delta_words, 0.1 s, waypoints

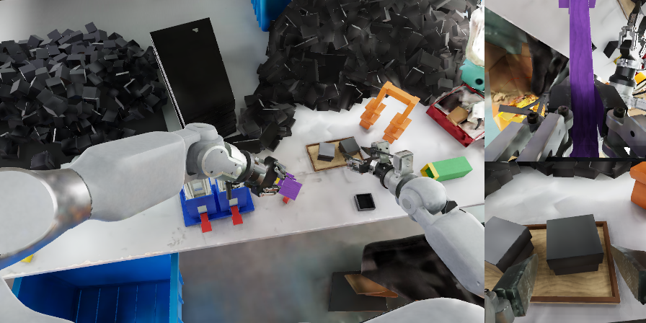R 355 902 549, -28 56 78, 94 1 33, 68. L 120 736 345, 67 73 9, 42 -48 77, 18. Camera 941, 0 87 49, 100 0 0

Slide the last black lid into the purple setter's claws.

R right 7 up 24 near 22 tipaway 0 close 1 L right 0 tipaway 0 close 15
